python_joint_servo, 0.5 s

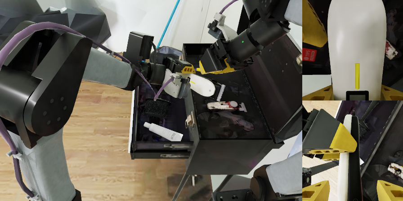R joints -1 85 76 -66 -29 -15, 304 -154 195, 22 48 -85, 35 -85 -39, 49. L joints -30 108 59 17 54 90, 327 -109 139, 4 -95 -32, -46 27 -85, 38. Camera -79 45 563, 62 -6 -78, -10 -100 0
right.servo_j([-0.017, 1.489, 1.321, -1.156, -0.513, -0.261])
right.gripper.move(0.049)
left.servo_j([-0.515, 1.877, 1.022, 0.291, 0.937, 1.574])
left.gripper.move(0.038)

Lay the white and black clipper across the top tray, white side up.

right.servo_j([-0.066, 1.813, 1.632, -1.298, -0.379, -0.695])
left.servo_j([-0.665, 1.819, 1.087, 0.042, 0.659, 1.381])
left.gripper.move(0.028)
